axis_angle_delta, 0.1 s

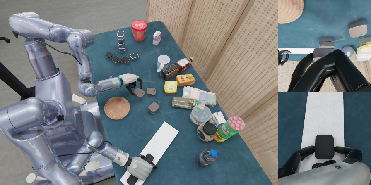R 342 -372 13, 48 34 -81, 58 -82 0, 39, tips 8 94 120, -3 127 144, -13 80 91, -31 83 85, -46 81 73. L 405 -15 105, 37 -57 -73, 84 54 0, 46, tips 13 92 120, 31 131 139, 33 73 86, 42 80 64, 58 79 56. Camera 252 -503 907, 17 50 -85, 95 -32 0

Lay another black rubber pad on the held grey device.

right position: 0.1 0.1 0.1; rotation: -0.14 -0.95 -0.27 0.1; gripper: 2.6
left position: 0.0 0.0 0.0; rotation: 0.68 -0.61 0.40 0.1; gripper: 2.6; thumb: 0.0 -0.1 0.1; index: 0.0 0.0 0.0
